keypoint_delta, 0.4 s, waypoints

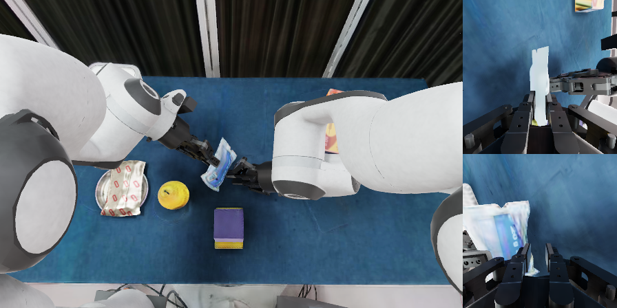R 10 819 254, -70 69 20, 58 71 -41, 21. L -52 776 285, 66 69 -31, 62 -73 -29, 12. Camera 865, 0 93 36, 100 0 0

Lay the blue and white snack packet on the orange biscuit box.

R582460481450391508466485500 L506485471545423519572414505
